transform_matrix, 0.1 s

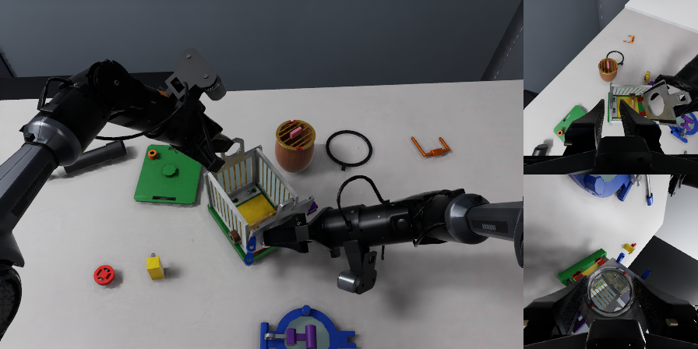R 327 -45 87, 20 82 -53, -42 56 71, 78. L 447 52 191, 33 -57 -75, -87 -50 0, 25. Camera -8 16 719, 59 -4 -81, -6 -100 0
right matrix: -0.884 -0.423 0.198 0.327 -0.085 0.563 0.822 -0.045 -0.460 0.710 -0.534 0.087; gripper: 0.078
left matrix: 0.371 -0.867 0.332 0.447 -0.652 -0.498 -0.572 0.052 0.661 -0.005 -0.750 0.191; gripper: 0.025

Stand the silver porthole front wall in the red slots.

right matrix: -0.876 -0.437 0.205 0.330 -0.084 0.558 0.826 -0.041 -0.475 0.706 -0.525 0.091; gripper: 0.038
left matrix: 0.372 -0.866 0.333 0.447 -0.651 -0.499 -0.572 0.052 0.662 -0.003 -0.750 0.191
